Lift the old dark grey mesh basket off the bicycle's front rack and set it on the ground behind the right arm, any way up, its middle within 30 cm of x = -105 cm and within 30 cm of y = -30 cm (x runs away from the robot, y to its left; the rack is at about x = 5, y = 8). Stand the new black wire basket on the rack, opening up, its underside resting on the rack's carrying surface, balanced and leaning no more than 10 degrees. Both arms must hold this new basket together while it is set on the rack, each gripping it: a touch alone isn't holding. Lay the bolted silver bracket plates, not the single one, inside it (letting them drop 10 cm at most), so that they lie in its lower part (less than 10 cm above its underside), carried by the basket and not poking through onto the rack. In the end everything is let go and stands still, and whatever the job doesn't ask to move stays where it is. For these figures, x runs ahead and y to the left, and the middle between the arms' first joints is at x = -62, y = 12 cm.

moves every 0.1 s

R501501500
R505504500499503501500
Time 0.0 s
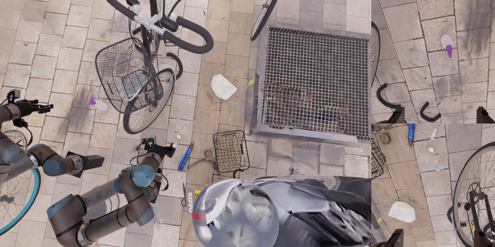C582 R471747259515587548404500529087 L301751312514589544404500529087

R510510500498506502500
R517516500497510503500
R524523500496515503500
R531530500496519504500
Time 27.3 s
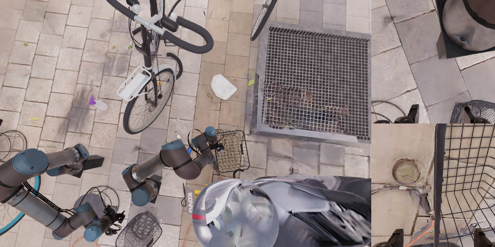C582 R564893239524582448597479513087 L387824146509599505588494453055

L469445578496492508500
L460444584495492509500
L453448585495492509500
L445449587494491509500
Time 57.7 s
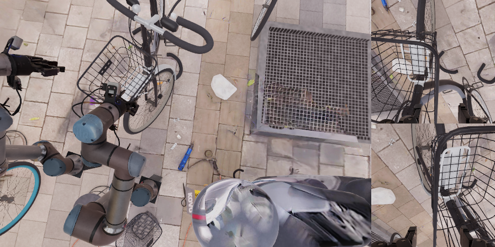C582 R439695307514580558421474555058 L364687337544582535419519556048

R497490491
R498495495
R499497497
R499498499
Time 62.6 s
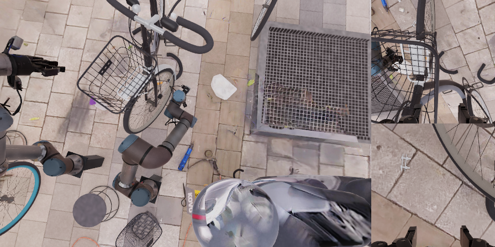C582 R493859346505598518457486589057 L364687338544582535419519556048

R487615482493504503500
R480640470491505503500
R483606474493504502500
R476626463492505503500
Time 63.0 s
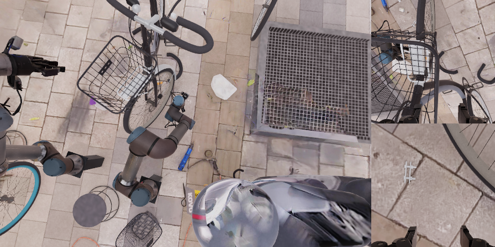C582 R489889341503599512460490591057 L364687338544582535419519556048

R480595470494503502500
R474609459493504503500
R470614452492504503500
R475591459493503502500
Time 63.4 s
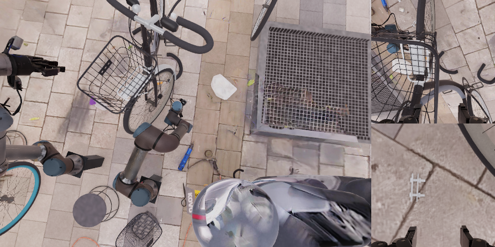C582 R485911333502600507463494593057 L364687338544582535419519556048

R474589457493503502500
R476576460494503501500
R480561466495503501500
R485543476497502501500
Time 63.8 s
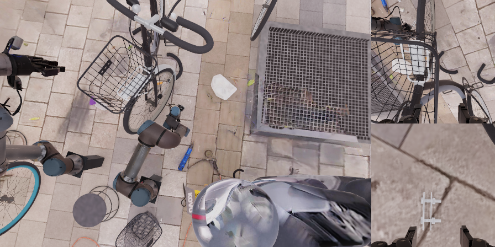C582 R478933322500600501466499594057 L364687338544582535419519556048

R490527484
R494515491
R497508496
R498504498
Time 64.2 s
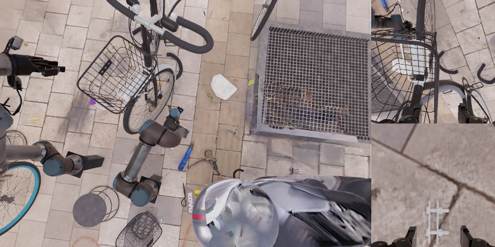C582 R477938319500600500467500594057 L364687338544582535419519556048

R499503499
R499502499
hold
hold
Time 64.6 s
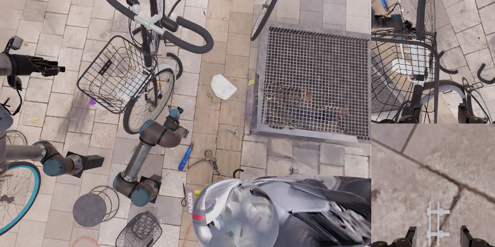C582 R476939319500600500467500594057 L364687338544582535419519556048

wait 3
R500505500
R500511498
R500517497
R500520497
R500522497
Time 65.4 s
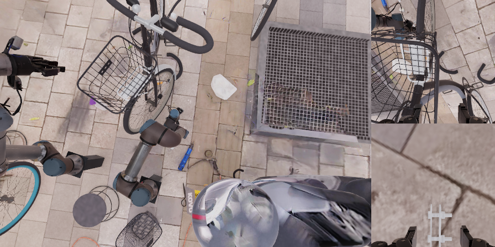C582 R476942318499600500467500594057 L364687338544582535419519556048

R500518497
R501518498
R501518499
R502518500
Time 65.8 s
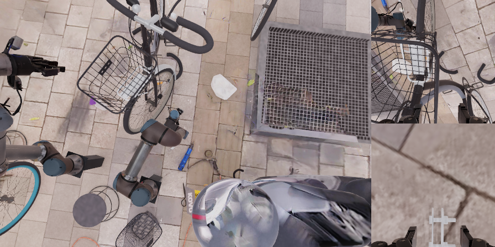C582 R476946318499600500467500594057 L364687338544582535419519556048

R502517500
R502516500
R502514500
R502509501500500499460
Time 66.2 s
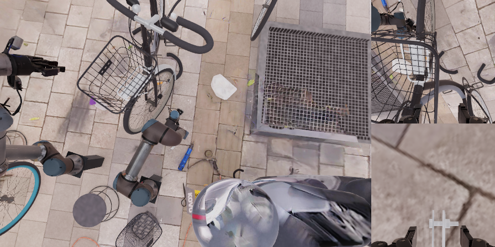C582 R476950318499600500467500594057 L364687338544582535419519556048

R502505501500500499460
R502502501500500499460
hold
R501500501500500500460
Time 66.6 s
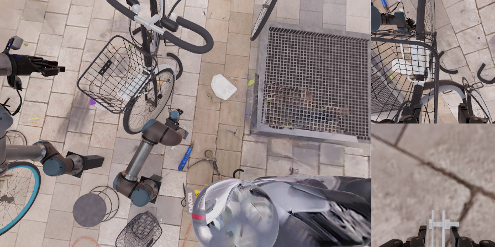C582 R476951318500600500467500594030 L364687338544582535419519556048

R501500500500500500468
R500500500500500500471
R500500500500500500471
R500494500500500500471
R500488500
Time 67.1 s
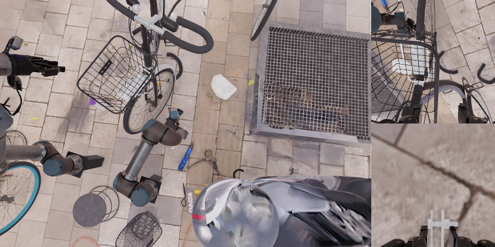C582 R476951318500600500467500594029 L364687338544582535419519556048

R500482500
R501476501
R501476501
R501482501
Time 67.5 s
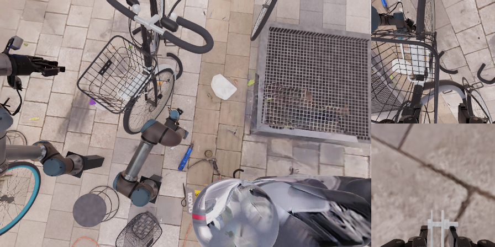C582 R476947318500600500467500594029 L364687338544582535419519556048

R501487501
R501492501
R501495501
R501496501
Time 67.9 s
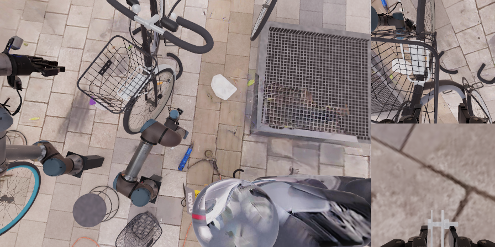C582 R476945318500600500467500594029 L364687338544582535419519556048

R500497501
R500498500
R500498500
hold
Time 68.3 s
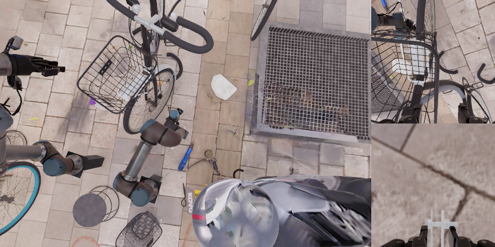C582 R476945318500600500467500594029 L364687338544582535419519556048

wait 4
R502497502
R508485509500500499490
R518465518501500498490
R529439529501499495490
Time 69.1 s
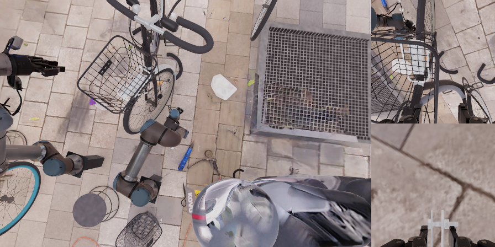C582 R478941320501600500467500594029 L364687338544582535419519556048

R541411538502499493490
R550382544503498491490
R541401535502499493490
R544380535502498492490
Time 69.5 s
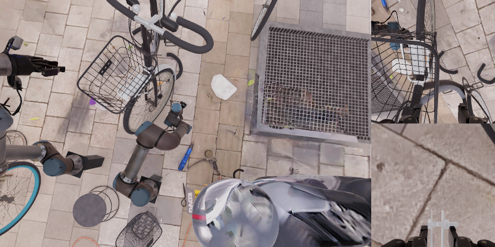C582 R488918329507600502466501594029 L364687338544582535419519556048

R547357532503498490490
R537381525502498492490
R540354522503498490490
R529390514502499492490
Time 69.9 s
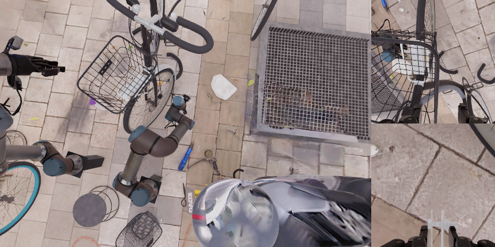C582 R497887336514599504464501593029 L364687338544582535419519556048

R531359508502499490490
R523391504501499493490
R524357497502499490490
R518388495501499493490
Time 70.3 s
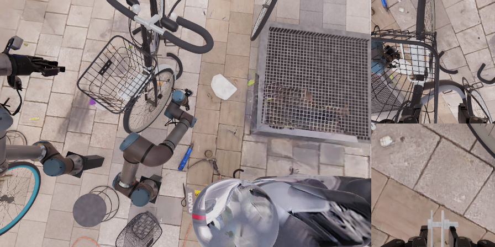C582 R503862337520598505464502593029 L364687338544582535419519556048

R518354485502499490490
R513386486502500493490
R510353473502499490490
R507386477502500492490
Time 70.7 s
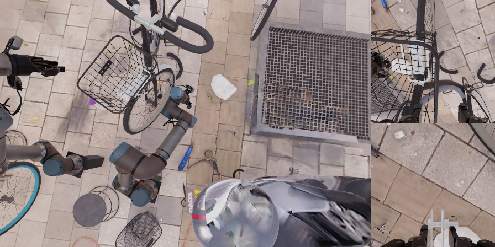C582 R507827334528596507463504593029 L364687338544582535419519556048

R503356462502500490490
R501389469501500492490
R495363452501500490490
R495395461501500493490
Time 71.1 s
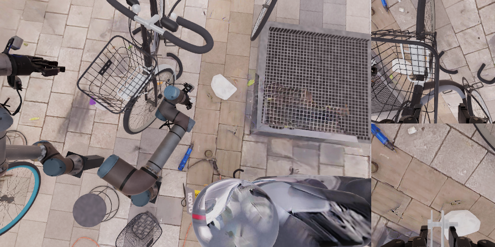C582 R507796326535593509463505593029 L364687338544582535419519556048

R488371443501500491490
R490402454501500493490
R483382437501500491490
R486411450501500493490
